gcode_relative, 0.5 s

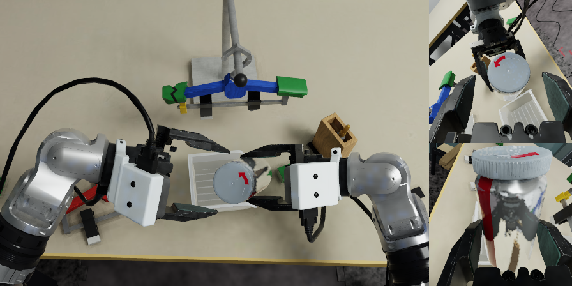R 300 -49 126, 14 92 -36, 88 5 48, 53. L 269 -1 188, -2 -95 -33, -82 20 -53, 71. Camera 68 -2 670, 46 0 -89, 0 -100 0

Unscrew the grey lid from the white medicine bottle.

T1 G91 G1 X0.0 Y0.0 Z0.0 A0.0 B0.0 C0.0 S12.1
T2 G91 G1 X1.6 Y-10.4 Z-6.5 A0.0 B0.0 C0.0 S69.8
